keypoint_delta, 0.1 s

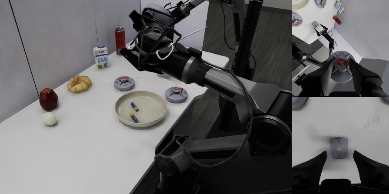R 92 603 1052, -2 100 -1, -91 -2 41, 75. L 15 256 662, 0 13 99, -71 -70 9, 43. Camera 651, 0 60 80, 100 1 0

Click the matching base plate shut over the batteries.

R501513502510499502501503502 L500500500516516498483484502
